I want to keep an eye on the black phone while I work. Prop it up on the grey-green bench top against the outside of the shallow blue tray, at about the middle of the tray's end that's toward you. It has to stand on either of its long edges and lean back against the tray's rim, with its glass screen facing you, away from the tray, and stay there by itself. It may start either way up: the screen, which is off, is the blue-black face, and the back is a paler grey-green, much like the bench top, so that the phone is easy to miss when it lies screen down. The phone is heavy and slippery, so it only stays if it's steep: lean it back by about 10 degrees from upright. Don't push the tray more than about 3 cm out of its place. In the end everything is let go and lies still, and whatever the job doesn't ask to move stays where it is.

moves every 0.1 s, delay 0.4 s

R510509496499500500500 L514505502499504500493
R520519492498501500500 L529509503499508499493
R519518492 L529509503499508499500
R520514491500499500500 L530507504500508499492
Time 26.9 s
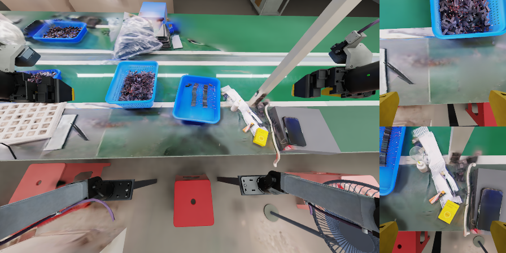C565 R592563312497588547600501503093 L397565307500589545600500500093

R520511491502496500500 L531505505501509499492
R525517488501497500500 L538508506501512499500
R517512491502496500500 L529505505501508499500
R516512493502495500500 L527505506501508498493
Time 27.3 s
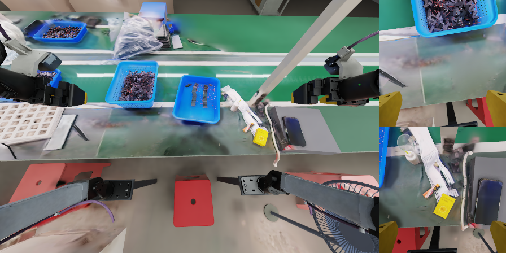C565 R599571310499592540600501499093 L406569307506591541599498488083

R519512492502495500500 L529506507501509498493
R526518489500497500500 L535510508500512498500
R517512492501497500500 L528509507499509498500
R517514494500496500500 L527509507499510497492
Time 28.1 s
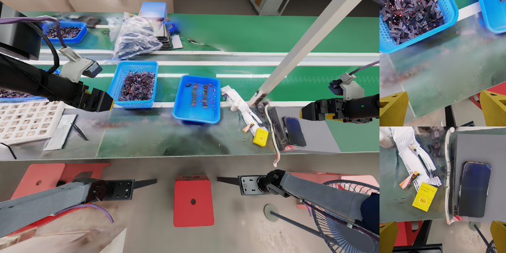C565 R615583302500594534600501497093 L426573309517591537593498464070

R520524495497497501500 L532507505499515496493
R527531491495499501500 L538507506499518495500
R519524494496498501500 L532505504499515495500
R515523497496498500500 L532503505500515495493
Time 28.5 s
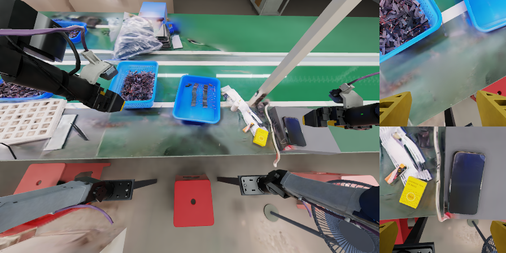C565 R622589299501595530600501496093 L434576310522592533589496454064

R512521498496498499500 L532500505501515495493
R513524496495499500500 L535500505501516495500
R513523495495500500500 L532499506501515494500
R509515496496500499500 L527496506501513494492
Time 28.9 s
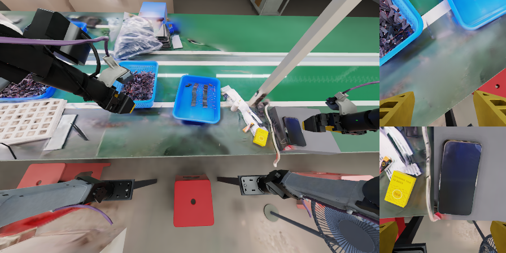C565 R628597297499597526600502496093 L442580311527592527582493443058

R505508496 L523494506502511494492
R503504497 L521494505502510495500
R502504496 L520495503501509495500
R501504496 L519495503501509495500
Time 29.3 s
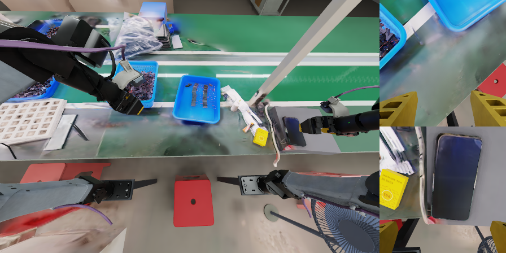C565 R631604297499597522600502496093 L450583312531593521573491433049

R500504495 L519495503501509495500
R500504496 L518494503501509495500
R500503496 L516494503501507495500
R500502497 L514493502501506495500
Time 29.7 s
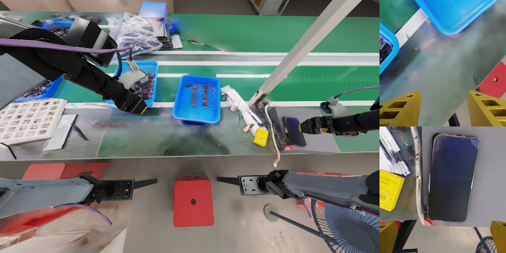C565 R632604297500597523600500496093 L454584313534592519569490428045

R499501497 L511493502501505496500
R498501498 L510493502501504496500
R498500499 L510493502501504496500
L510494501501503496500
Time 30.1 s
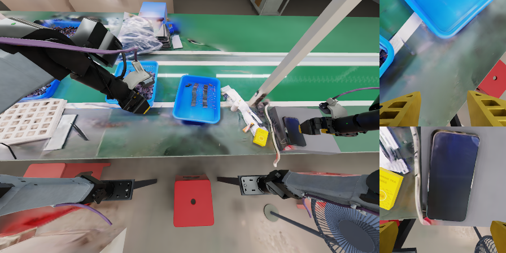C565 R632605296500598521600500497093 L456584313535592518566489425045

L508495501501503497500
L505496500
L502498501
hold
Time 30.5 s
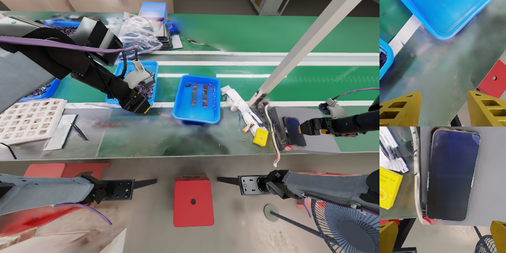C565 R632605296500598521600501497093 L457583314537591518564489424045

hold
hold
hold
R502509501501503500500
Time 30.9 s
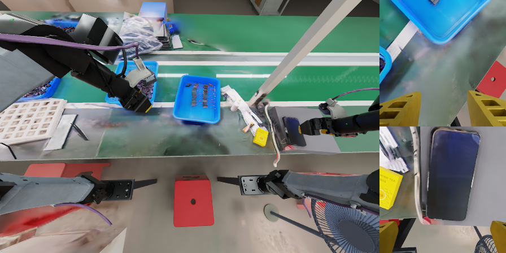C565 R632605296500598521600501497093 L458582314539590517562488423045

R503520501501505500500
R505532501500509500500
R509535504501512499500
R511525507502511498500
R512522509503508497500
R511519509503506497500
R509516507502505498500
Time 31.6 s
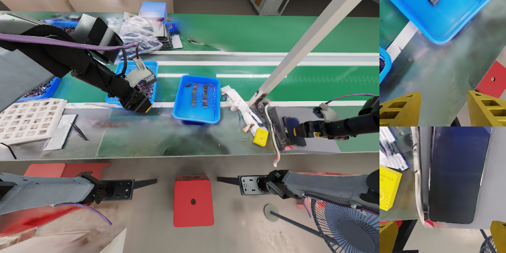C565 R631612295498598519600503494093 L459582314539590517562488423045

R507516507502504498500
R506514507502503498500
R505515507502502498500
R504513507
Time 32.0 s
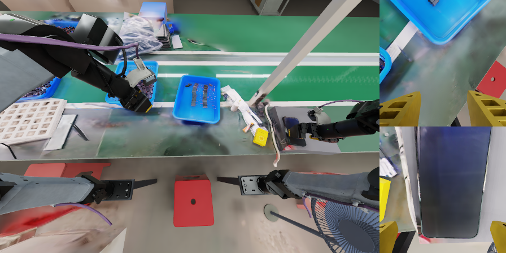C565 R633619295500598519599503487093 L459582314539590517562488423045

R504512507
R503511506
R503511506
R502510505
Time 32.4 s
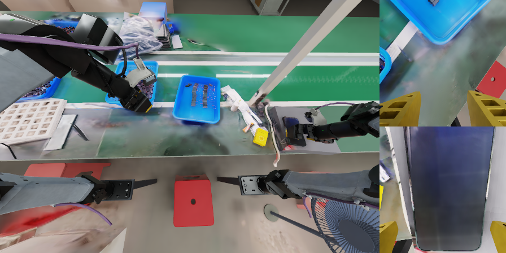C565 R633623296501598520599502486093 L459582314539590517562488423045

R503509505
R502507504
R502506504
R501505503
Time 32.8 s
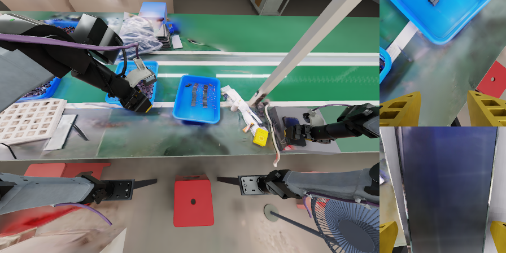C565 R634625297501598521599502485093 L459582314539590517562488423045

R501504503
R500504503
R500504503
R500504502
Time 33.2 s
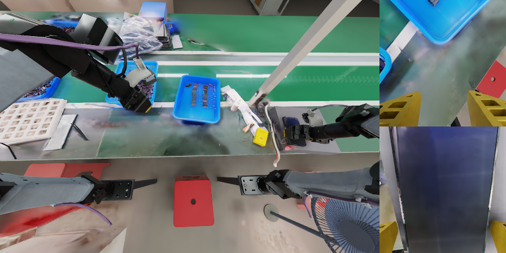C565 R635626297502598521599501485093 L459582314539590517562488423045

R500503502
R499502501
R498502501
R498502500
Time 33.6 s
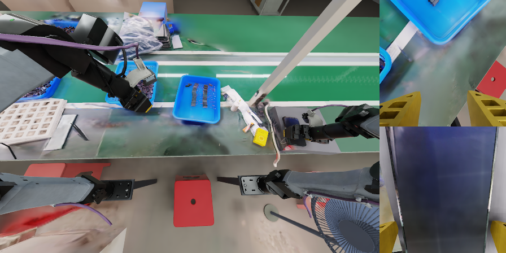C565 R635626298502598521599501484093 L459582314539590517562488423045

R498502500499500501472
R498502500499500501472
R498502499499500501485
R498502499499499501485
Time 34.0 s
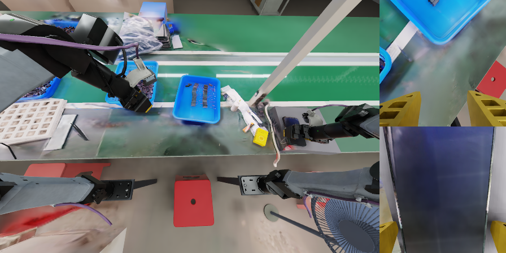C565 R635626298503598522599501484093 L459582314539590517562488423045

R498502499499499501485
R498502499
R498502499
R495490499
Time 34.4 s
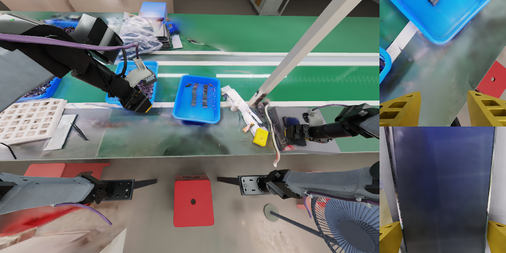C565 R635626298503598522599500483081 L459582314539590517562488423045

R493477499
R483467501
R474457501
R469450502
R466449503503498495490
R464454503504495492490
R470463501503495493490
R472470499503492490490
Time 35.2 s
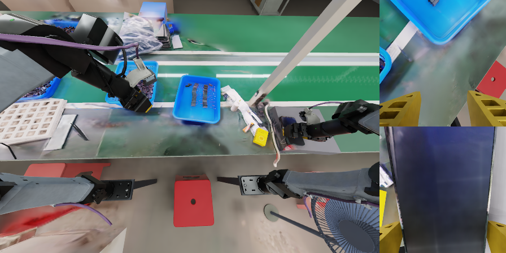C565 R629623298500598518599502486081 L459582314539590517562488423045

R473476497502488487490
R470479497502484484490
R469480497503482483490
R473481497504483482490
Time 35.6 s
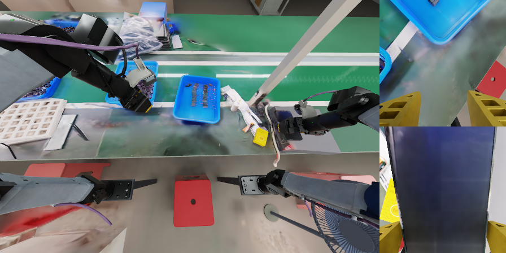C565 R616614301504598520600497495081 L459582314539590517562488423045

R476482498506484482490
R477482500507484482490
R479483501508484482490
R479482504511484481490
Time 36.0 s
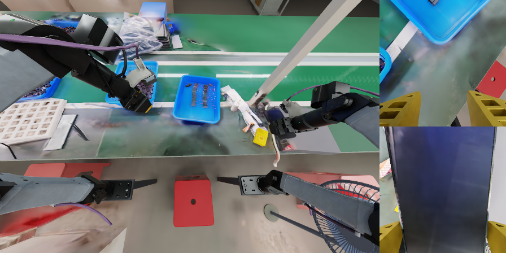C565 R603612301513597521597483519081 L458582314539590517562488423045

R480482506513484481490
R479481510515485482490 L509503500499503499500
R479480514518486483490 L517506501499506498500
R478480516520486484490 L526508502499510497500
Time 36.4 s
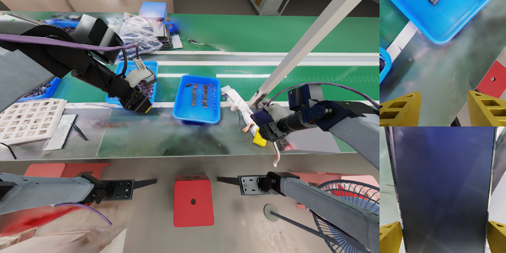C565 R593612300521595524588471539081 L458582314539590517562488423045

R477480517521486485490 L532507502500514496500
R475479518523486487490 L536502503500516494500
R473479519524486488490 L538497503501518492500
R471479519525486489490 L538493504501519491500
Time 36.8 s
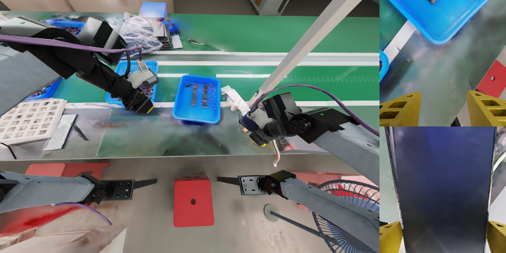C565 R583613299529590533569456557081 L460585314539591515561487422045

R469479520525486490490 L537493502501520491500
R467480521526486491490 L535494500500521491500
R465482521526486491490 L533495497499521491500
R461482521526485492490 L532496495498521491500
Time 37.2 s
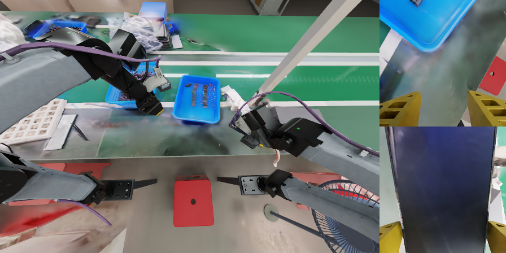C565 R572614299531581549547442566081 L469590315540591508550485415045

R458481522527485494490 L531497492497521492500
R455480522528485496490 L528498490496521493500
R453479522528486498490 L526499488495520493500
R463476520525491501490 L519497487494516494500
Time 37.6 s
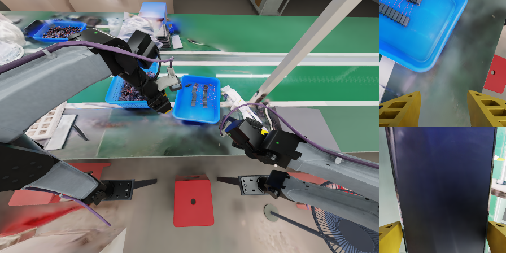C565 R561615301527570566525428565081 L478592318545589502534485407045

R461475520525492504490 L517497486494515495500
R458474519525491505490 L517497485494516495500
R458476517523491505490 L517497485494515495500
R455477516522492507490 L516500484494514495500
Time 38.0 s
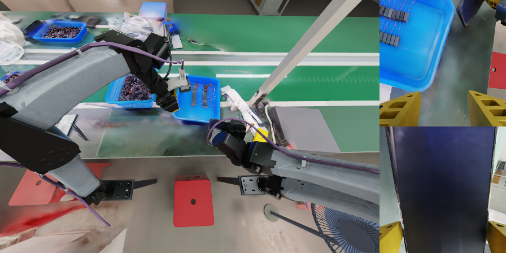C565 R546619303515556581503417556081 L487594320549587493516483403045

R456474517522494509490 L513500483494512496500
R458474516521495510490 L512498484494511496500
R464472514519496511490 L511496485494510495500
R474469513517499512490 L509495486494508496500
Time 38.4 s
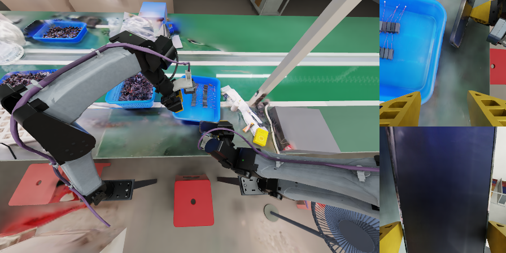C565 R535622305505546589493412546081 L491596320549586487504483402045

R478469512515500512490 L507496485494507496500
R481471511513501511490 L507496486494506496500
R482474509512502510490 L507496485494506497500
R483474509511502510490 L506497486494506497500
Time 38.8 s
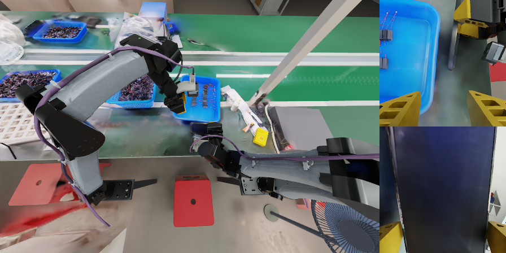C565 R525624306495537593489408537081 L494598319549585483497482402045

R483472509510502511490 L506497486494505497500
R483471510510502512490 L506496486494505497500
R482472510510502512490 L506496486494505497500
R481473510509502512490 L506497487494505497500
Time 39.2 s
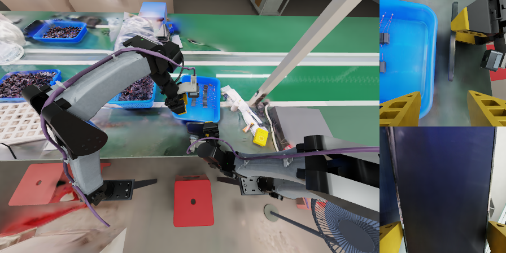C565 R522625307492534594488406533081 L495599319549585482494482402045

R483474509508502511490 L505496487494504497500
R486474508507502510490 L504494487494504497500
R488474507507503510490 L504492487494503497500
R489474508507503510490 L504492487494503497500
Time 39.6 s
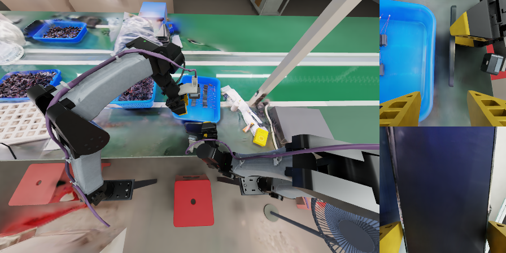C565 R519624307491530595489405529081 L496600319549585480492482402045

R489474508507503510490 L504493487494503497500
R490474508506503510490 L503494489494503497500
R492476507506503510490 L501497491495502498500
R495481505505503508490 L500499495497501499500
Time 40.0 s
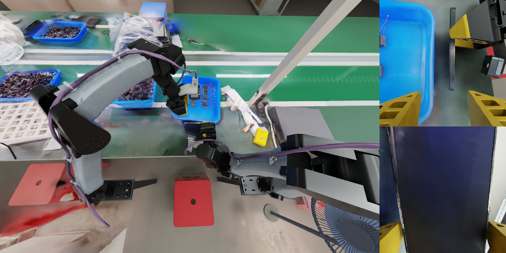C565 R518624307490530595489405528081 L496600318549585479491482402045

R499486503504502506490 L499500498
R499491502502501504490
R500494501
R500496501
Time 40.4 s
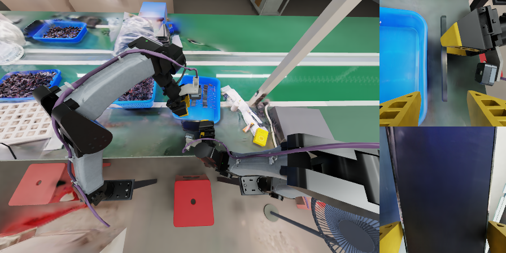C565 R516620309490525596494403525081 L497598316551582474488477403045

R500497501
R500497500
R499497500
hold
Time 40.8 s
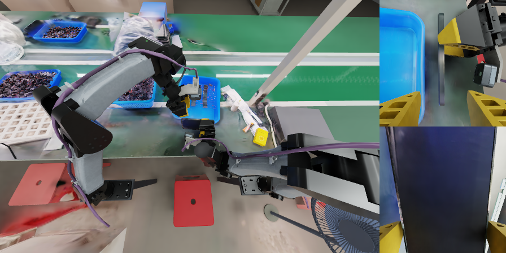C565 R516619309491523597497403523081 L497598315551582473487477404045

hold
hold
R499502499
R499502499
hold
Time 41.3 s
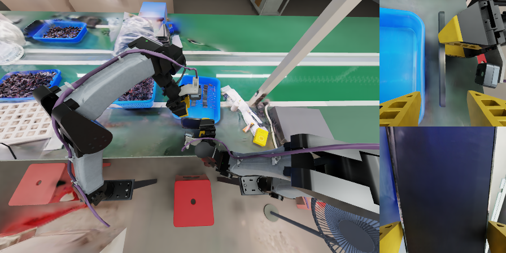C565 R515618309490523597498403523081 L497598315551582473487477404045

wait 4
L502507499
L505514498
L507522496
L511523495
L513518497504499499500
L514511499506499498500
L512503503507498497500
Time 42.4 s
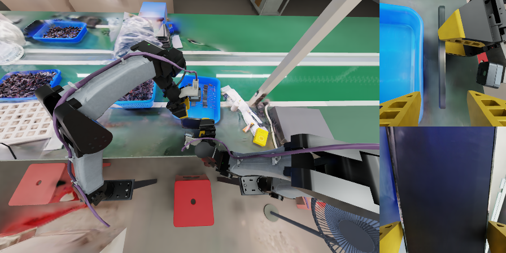C565 R515618309490523597498403523081 L497603314549582471487474404045

L508500503506498497500
L505495505506497498500
L504491505506497498500
L503488504505497498500
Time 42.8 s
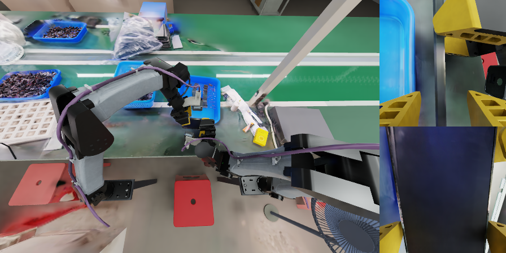C565 R515618309490523597498403523081 L499612311548582469486472405045

L502488502505498499500
L502487502505498499500
L501487502505498499500
L501486502504498499460
